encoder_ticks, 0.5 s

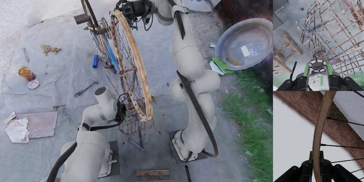R joints 43 24 -43 -67 107 82 53, 572 82 1005, -22 98 1, -71 -15 -69, 17. L joints -4 -46 -33 -168 -48 114 -63, 198 107 470, -21 -28 -94, 89 -46 -6, 39. Camera -103 66 1447, 46 -7 -89, -16 -99 0
2533,2318,1564,1284,3264,2979,2653,17,2005,1530,1676,139,1505,3342,1332,39

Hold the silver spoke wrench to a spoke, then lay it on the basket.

2531,2324,1565,1297,3266,2981,2655,0,1998,1602,1602,102,1430,3466,1425,0
